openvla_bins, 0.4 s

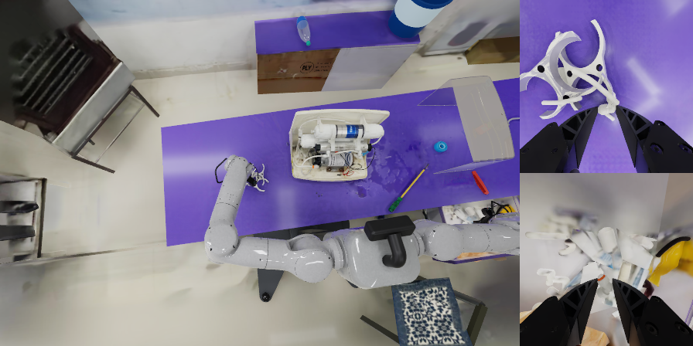R 1161 273 1263, 31 17 94, 94 -21 -27, 24. L -85 35 1201, -1 21 98, -55 81 -18, 40. Camera 1381, 0 -22 -98

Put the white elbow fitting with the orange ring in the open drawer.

126 133 161 129 128 129 47 128 129 134 127 128 128 95
